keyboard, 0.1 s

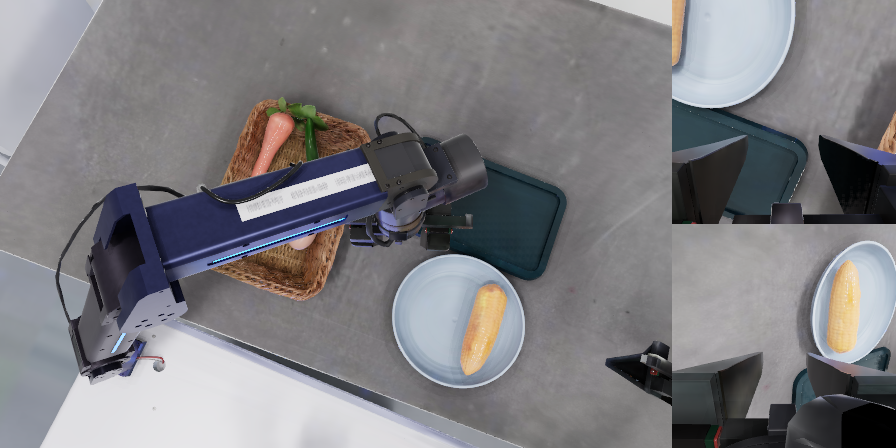R 363 660 -26, -48 86 18, -80 -52 30, 34. L 86 669 146, 13 99 -5, -99 13 7, 51. Camera 776, -1 97 24, 100 1 0

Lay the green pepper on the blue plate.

R> x1 L> a10 w10 q1 j1 x1
